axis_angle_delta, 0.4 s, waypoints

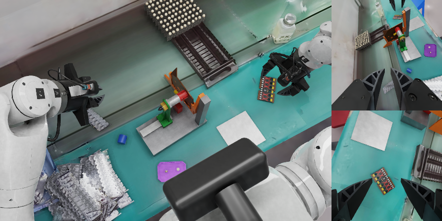R 283 -448 96, 13 26 -96, 93 30 21, 69. L 428 70 280, 18 -57 -80, -92 19 -34, 24. Camera 37 84 1071, 31 -17 -93, -48 -88 0

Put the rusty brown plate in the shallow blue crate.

right position: 1.1 -0.6 -4.2; rotation: -0.50 0.10 0.86 26.6; gripper: 6.8
left position: -1.6 -9.3 -1.0; rotation: 0.44 -0.26 -0.86 29.2; gripper: 2.4
